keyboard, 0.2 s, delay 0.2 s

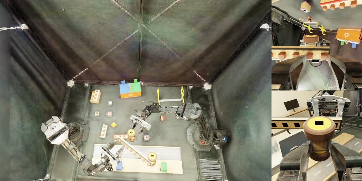R -20 1058 197, -55 -8 -83, -82 24 52, 31. L -95 1041 138, 65 31 70, -76 27 59, 45. Camera 1240, 0 90 44, 100 0 0

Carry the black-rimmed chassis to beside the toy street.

R> a3 s4 l1 x31 L> x45
